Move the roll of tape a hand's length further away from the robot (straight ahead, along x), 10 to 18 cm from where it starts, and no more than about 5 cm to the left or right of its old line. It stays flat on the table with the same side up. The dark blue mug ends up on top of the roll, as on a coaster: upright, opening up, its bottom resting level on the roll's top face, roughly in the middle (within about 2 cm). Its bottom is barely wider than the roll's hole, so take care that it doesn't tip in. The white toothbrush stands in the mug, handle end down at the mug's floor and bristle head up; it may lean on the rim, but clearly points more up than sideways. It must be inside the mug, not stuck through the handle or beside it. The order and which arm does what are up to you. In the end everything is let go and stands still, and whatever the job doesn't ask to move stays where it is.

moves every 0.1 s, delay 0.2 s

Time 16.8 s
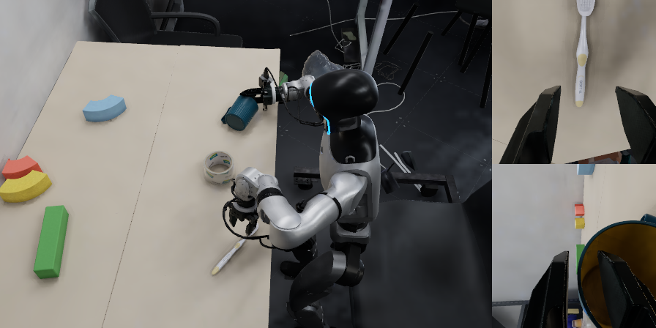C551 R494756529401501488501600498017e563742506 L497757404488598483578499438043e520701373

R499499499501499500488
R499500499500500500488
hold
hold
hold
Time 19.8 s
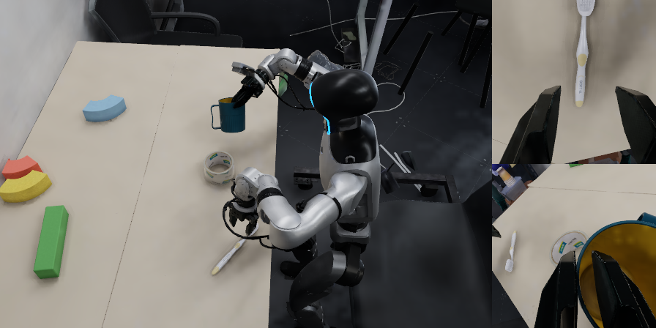C551 R489734494436530429444544570012e559726514 L497757404488598483578499438043e520701373

R495502487521489506490
R496501490519491505490
R496501494515494504490
R496501496512495504490
R495500498511496505490
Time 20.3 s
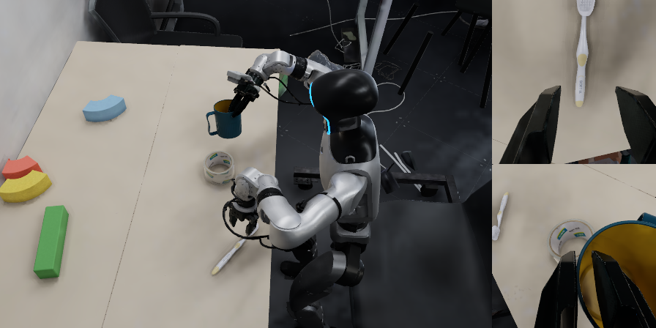C551 R488735486447546428428521566012e555722515 L497757404488598483578499438043e520701373

R495499499510496505490
R495498499509497504490
R495497501508498504490
R495498501508498504490
R495498501508498504490
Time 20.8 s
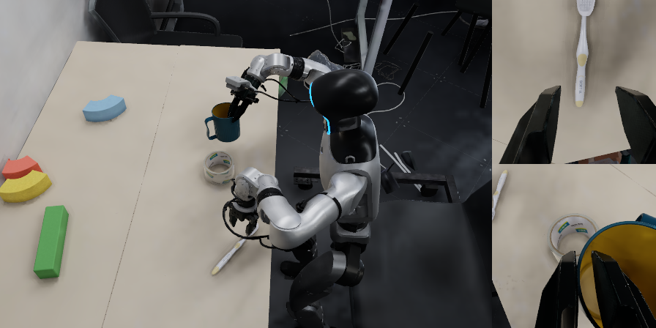C551 R488736482453553430422511561012e553720515 L497757404488598483578499438043e520701373

R495496502506499504490
R495496504504501503490
R495496506503502503490
R495495506503503503490
R495496507502503503490
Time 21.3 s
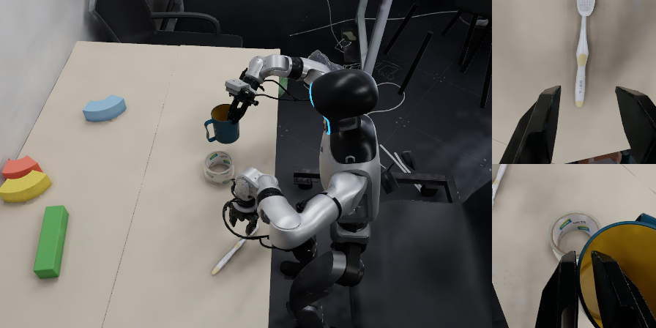C551 R488737481455557431419507558012e552719514 L497757404488598483578499438043e520701373

R495495507502503503490
R495495506501502503490
R497497504
R498498502
hold
